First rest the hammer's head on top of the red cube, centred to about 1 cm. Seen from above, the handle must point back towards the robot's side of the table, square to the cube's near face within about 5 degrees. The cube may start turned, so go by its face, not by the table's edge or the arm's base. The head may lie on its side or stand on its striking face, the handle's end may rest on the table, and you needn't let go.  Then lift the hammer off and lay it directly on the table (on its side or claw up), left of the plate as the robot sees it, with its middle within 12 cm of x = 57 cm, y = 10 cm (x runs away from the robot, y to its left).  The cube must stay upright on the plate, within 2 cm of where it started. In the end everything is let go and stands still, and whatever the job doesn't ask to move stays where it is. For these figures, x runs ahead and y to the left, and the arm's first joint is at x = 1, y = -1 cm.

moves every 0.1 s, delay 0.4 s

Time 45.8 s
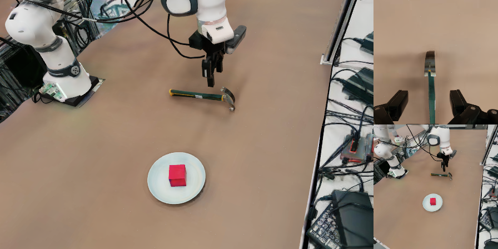C548 R510657437503600497458499409062e405533467

hold
hold
hold
hold
hold
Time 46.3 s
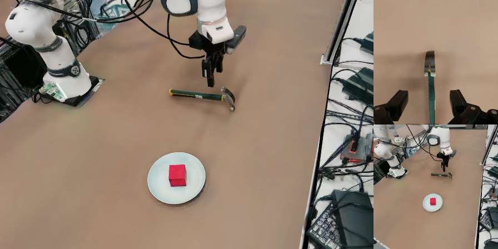C548 R510657437503600497458499409062e405533467

hold
hold
hold
hold
hold
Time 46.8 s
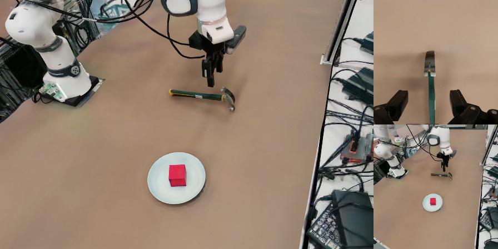C548 R510657437503600497458499409062e405533467

done
